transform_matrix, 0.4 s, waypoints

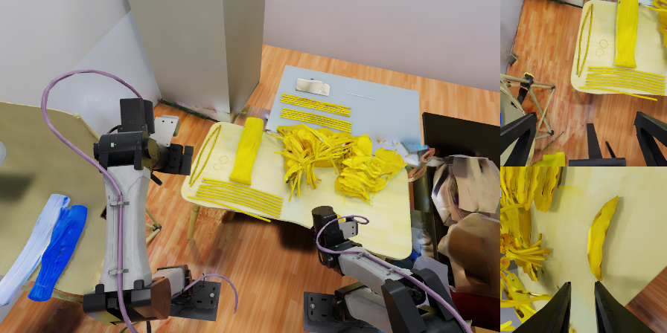R 266 -178 45, 71 -9 -70, -70 -17 -69, 22. L 274 267 316, 49 -2 -87, -4 -100 0, 90. Camera -84 42 919, 51 3 -86, 10 -100 2
right matrix: 0.056 -0.704 0.708 0.266 -0.982 -0.169 -0.090 -0.178 0.182 -0.690 -0.700 0.045; gripper: 0.022
left matrix: 0.872 -0.039 0.487 0.274 -0.032 -0.999 -0.022 0.267 0.488 0.003 -0.873 0.316; gripper: 0.090

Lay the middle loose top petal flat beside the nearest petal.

right matrix: 0.168 -0.797 0.580 0.282 -0.963 -0.259 -0.077 -0.198 0.212 -0.545 -0.811 0.097
left matrix: 0.872 -0.039 0.487 0.274 -0.033 -0.999 -0.022 0.267 0.488 0.003 -0.873 0.316
